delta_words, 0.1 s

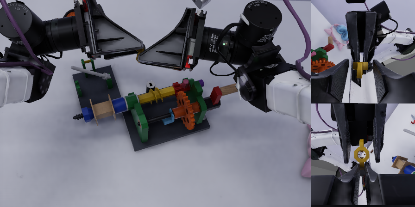R 6 449 336, -99 0 16, 8 87 49, 6. L -12 440 354, 98 -15 13, -7 -86 -51, 42. Camera 706, 5 88 47, 100 -5 0

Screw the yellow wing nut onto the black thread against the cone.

R right 0 tipaway 0 close 6 L right 0 open 1
